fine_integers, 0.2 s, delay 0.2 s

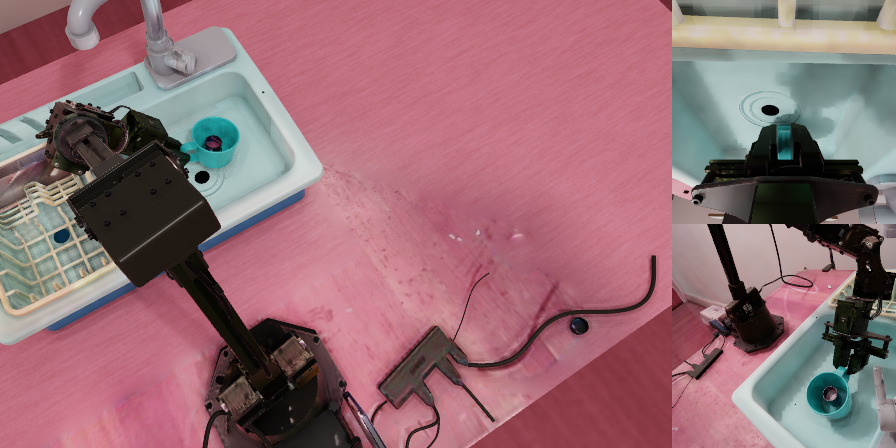R 319 -41 67, -3 -53 -85, 100 -3 -2, 12. Camera -123 2 723, 35 -23 -91, -55 -84 0
31922,-4110,6713,19404,18887,-5754,1168

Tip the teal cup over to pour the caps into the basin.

31535,-4955,9218,20893,21118,-2516,0
